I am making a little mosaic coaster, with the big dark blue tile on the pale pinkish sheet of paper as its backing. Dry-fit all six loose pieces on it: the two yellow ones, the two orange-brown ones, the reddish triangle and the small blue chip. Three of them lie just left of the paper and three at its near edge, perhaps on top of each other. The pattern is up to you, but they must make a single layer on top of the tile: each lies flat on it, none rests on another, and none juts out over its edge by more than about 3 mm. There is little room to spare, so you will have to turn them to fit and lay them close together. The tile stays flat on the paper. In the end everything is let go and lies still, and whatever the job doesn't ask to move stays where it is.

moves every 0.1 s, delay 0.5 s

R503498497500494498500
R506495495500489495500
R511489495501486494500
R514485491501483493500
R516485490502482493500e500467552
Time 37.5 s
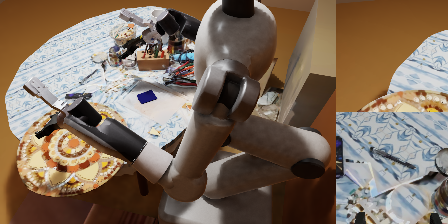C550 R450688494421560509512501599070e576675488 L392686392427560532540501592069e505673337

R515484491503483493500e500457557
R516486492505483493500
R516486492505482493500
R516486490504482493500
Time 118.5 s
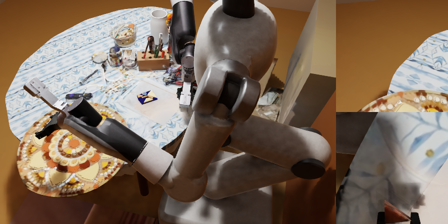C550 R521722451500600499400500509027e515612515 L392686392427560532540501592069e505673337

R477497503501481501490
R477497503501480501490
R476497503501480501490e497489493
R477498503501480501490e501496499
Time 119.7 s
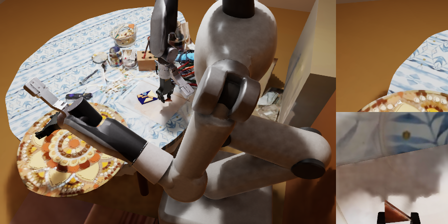C550 R497719453500600500430500429027e505591502 L392686392427560532540501592069e505673337

R480500500499482500490
R479500499499482500490
R478500500500481501490e499510502
R478500501501480501490e501515506
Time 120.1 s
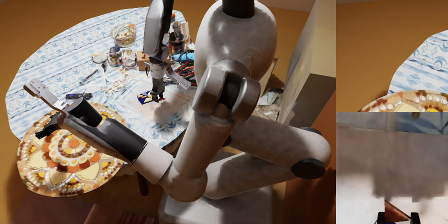C550 R488719454500600500457500410027e505592501 L392686392427560532540501592069e505673337

R481501499499482500490
R480501499499482500490
R481500500500483500490e499513502
R487500500500489500490e502518508
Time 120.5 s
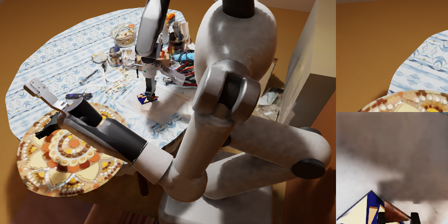C550 R481719455500600501480501402027e504594502 L392686392427560532540501592069e505673337

R491501498499492500490
R491501499500491500490
R490500499500491500490e500511502
R491500498499492500490e502513504
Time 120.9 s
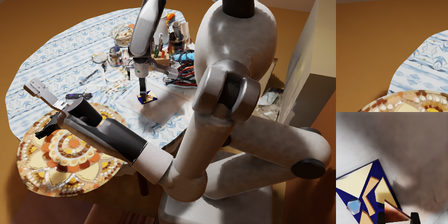C550 R473719456500600501509501400027e504598503 L392686392427560532540501592069e505673337

R494501498499495500490
R494501499500492500490
R492500498500488500490
R494500498499492500490e501507502
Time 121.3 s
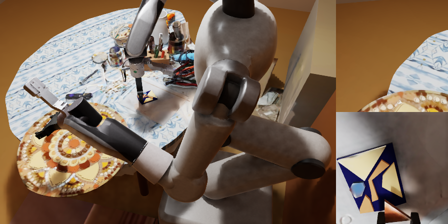C550 R469719456500600501522501402027e504602504 L392686392427560532540501592069e505673337

R497499498e502507504
hold
hold
hold
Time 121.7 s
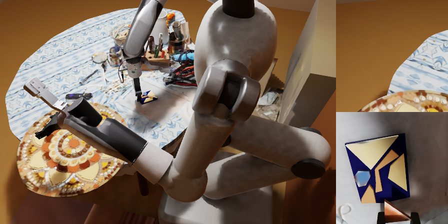C550 R467720456500600501534501406027e504605505 L392686392427560532540501592069e505673337

hold
R503502501
R507504503
R509509502
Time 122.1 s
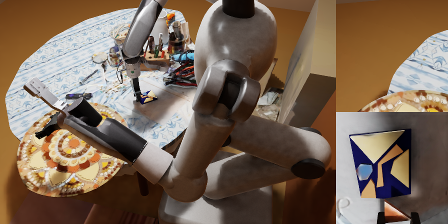C550 R467720456500600500535500406027e505606505 L392686392427560532540501592069e505673337

R507511502
R506509501
R503507500e502510503
R502507500e502511503
R501507499500501500490
R500507500
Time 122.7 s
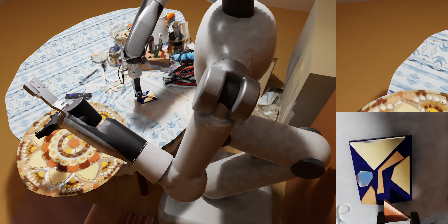C550 R469723457500600501535501406027e506608506 L392686392427560532540501592069e505673337

R500507499
R500505498
R501504499
R500502499
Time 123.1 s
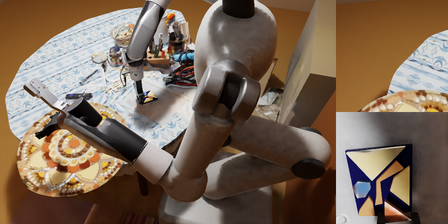C550 R470725457500600501534501406027e506611507 L392686392427560532540501592069e505673337

hold
hold
hold
R500501499500500500514
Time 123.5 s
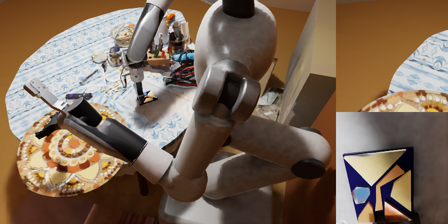C550 R469727457500600501534501406027e506612506 L392686392427560532540501592069e505673337

R500500499500500500505
hold
hold
hold
hold
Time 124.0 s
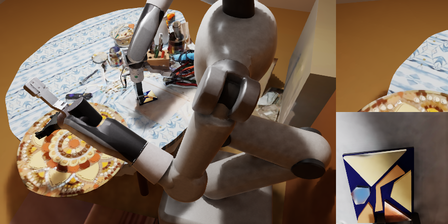C550 R469727457500600501534501406029e506612506 L392686392427560532540501592069e505673337

hold
R500497500
R500493500
R500486500
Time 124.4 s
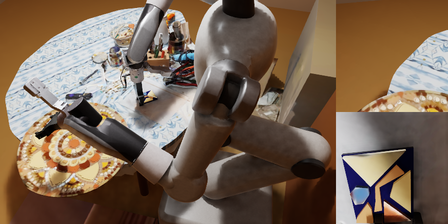C550 R469727457500600501534501406032e506612506 L392686392427560532540501592069e505673337

R499481501
R497470503500500501513
R497460504500500501513
R494469507500500501509
R493484510
R497495507
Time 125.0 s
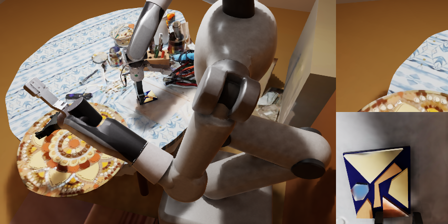C550 R470722457500600501534501406034e507608507 L392686392427560532540501592069e505673337

R497498503
R499499501
hold
hold
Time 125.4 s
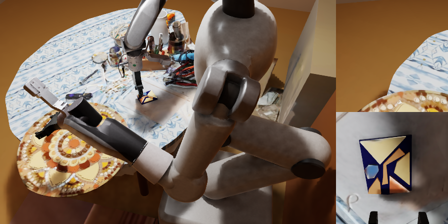C550 R469712458500600501534501406044e508603509 L392686392427560532540501592069e505673337

hold
hold
hold
hold
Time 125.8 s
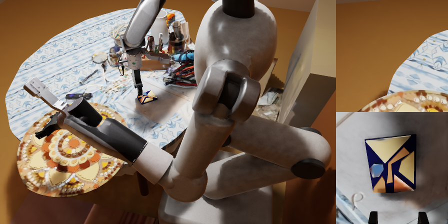C550 R469712459500600501534501406044e509602510 L392686392427560532540501592069e505673337

hold
hold
hold
hold
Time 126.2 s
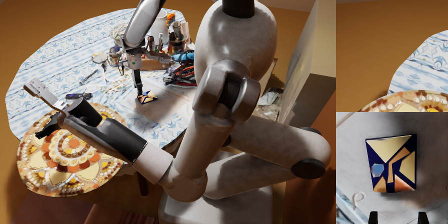C550 R469712459500600501534501406044e509602510 L392686392427560532540501592069e505673337

hold
hold
hold
hold
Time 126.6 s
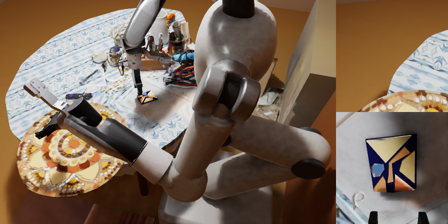C550 R469712459500600501534501406044e509602510 L392686392427560532540501592069e505673337

done
